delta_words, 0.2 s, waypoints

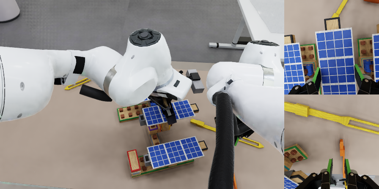R 298 658 338, -3 96 -29, 99 -1 -12, 30. L 88 603 415, 24 97 8, 24 2 -97, 72. Camera 738, 0 77 64, 100 0 0

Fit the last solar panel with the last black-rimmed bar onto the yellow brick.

R right 6 down 5 near 3 tipaway 1 ccw 1 open 1 L right 0 close 40
